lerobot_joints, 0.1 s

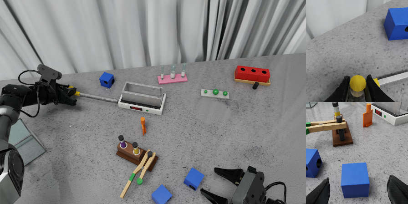R joints 39 36 -4 -24 -8 22, 169 -130 69, 67 66 -34, 70 -72 0, 62. L joints 10 126 -101 -55 46 77, 570 278 40, 65 -49 -58, -59 -81 1, 17. Camera 8 50 657, 60 -8 -80, -14 -99 0
{"right_j1.pos": 39.2, "right_j2.pos": 36.3, "right_j3.pos": -4.2, "right_j4.pos": -24.1, "right_j5.pos": -7.8, "right_j6.pos": 21.5, "right_grip.pos": 62, "left_j1.pos": 10.0, "left_j2.pos": 125.6, "left_j3.pos": -101.0, "left_j4.pos": -55.3, "left_j5.pos": 46.5, "left_j6.pos": 76.8, "left_grip.pos": 17}

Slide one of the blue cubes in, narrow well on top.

{"right_j1.pos": 39.0, "right_j2.pos": 38.9, "right_j3.pos": -4.2, "right_j4.pos": -27.1, "right_j5.pos": -11.1, "right_j6.pos": 23.1, "right_grip.pos": 62, "left_j1.pos": 10.0, "left_j2.pos": 125.6, "left_j3.pos": -101.0, "left_j4.pos": -55.3, "left_j5.pos": 46.5, "left_j6.pos": 76.8, "left_grip.pos": 0}
